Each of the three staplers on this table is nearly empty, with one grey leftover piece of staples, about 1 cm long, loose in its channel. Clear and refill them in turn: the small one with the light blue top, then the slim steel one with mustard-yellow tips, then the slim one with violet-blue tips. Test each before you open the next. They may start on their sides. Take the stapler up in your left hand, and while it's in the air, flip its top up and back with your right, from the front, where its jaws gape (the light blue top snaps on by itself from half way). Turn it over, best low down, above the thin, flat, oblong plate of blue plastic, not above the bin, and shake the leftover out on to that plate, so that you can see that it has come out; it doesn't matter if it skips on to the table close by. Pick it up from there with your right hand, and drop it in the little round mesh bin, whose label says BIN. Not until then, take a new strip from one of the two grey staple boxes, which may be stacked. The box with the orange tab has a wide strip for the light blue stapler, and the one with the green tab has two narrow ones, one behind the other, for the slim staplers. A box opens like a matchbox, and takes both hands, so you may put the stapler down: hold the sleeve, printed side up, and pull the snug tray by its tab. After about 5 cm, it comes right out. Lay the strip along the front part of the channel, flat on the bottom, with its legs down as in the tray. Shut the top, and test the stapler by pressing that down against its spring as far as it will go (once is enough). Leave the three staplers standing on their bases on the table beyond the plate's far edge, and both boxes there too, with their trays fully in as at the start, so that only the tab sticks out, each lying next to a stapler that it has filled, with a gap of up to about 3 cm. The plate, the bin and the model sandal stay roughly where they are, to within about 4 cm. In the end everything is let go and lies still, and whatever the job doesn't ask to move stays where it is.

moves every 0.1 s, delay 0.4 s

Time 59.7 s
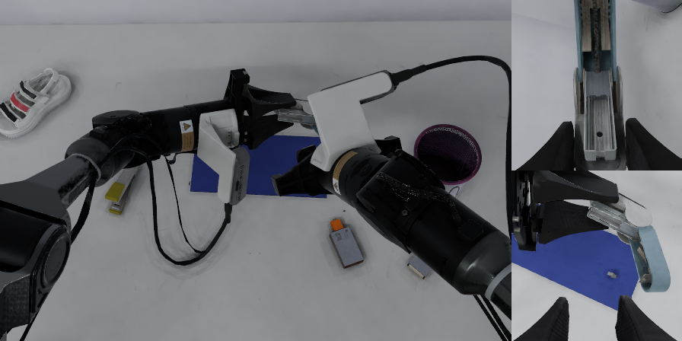C563 R518671347478578558594502533025 L513687372593521529493591459027

R511486535494509505500 L502497498467495487490
R510498531494508504500 L508503485475495492490
R509507526493507503500 L513508473482495496490
R509513525493507503500 L518513464486494499490
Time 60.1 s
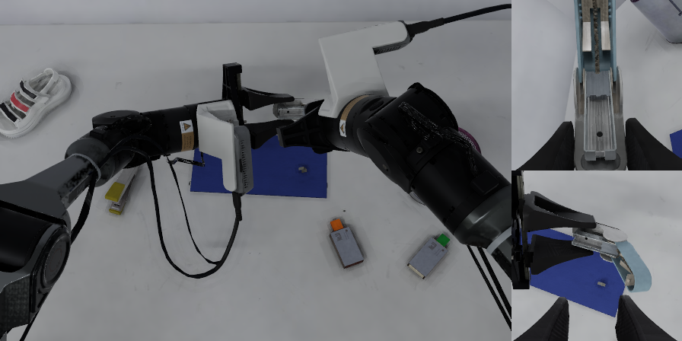C563 R521660354482582554597505525025 L513687372593521529507569428027

R508509518495505502500 L517512470491496500490
R506514513496504501500 L516512470492496500490
R505519509496504499500 L517513467493495501490
R504525508496504498500 L518515463491494501490
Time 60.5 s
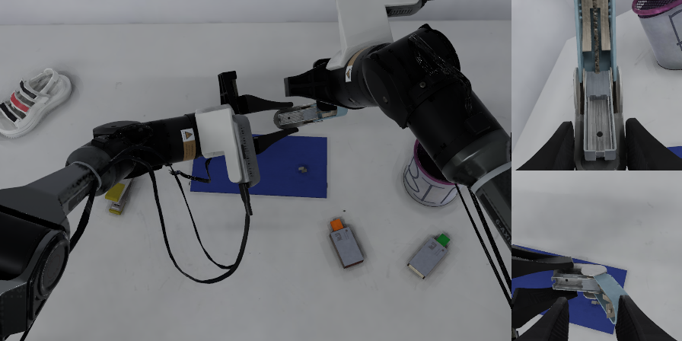C563 R523662364483586549598511515025 L514688368592522531518546413027

R504519507497503499500 L516513469493497501490
R505521507497503498500 L517512468493497501490
R507525506496503497500 L518512465493497501490
R508531506495504496500 L519514461492496501490
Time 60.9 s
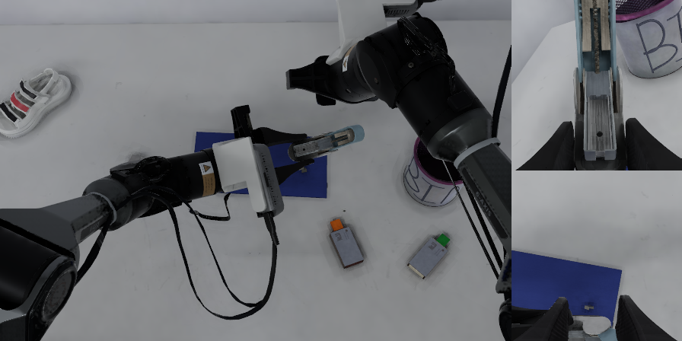C563 R525670368486589543599511510025 L518692358589527536525536410027

R508523505497503496500 L517511467495498501490
R508523505497503496500 L517511467494498501490
R508525505496503496500 L519512464494497501490
R508530505495503496500 L521514460492496501490
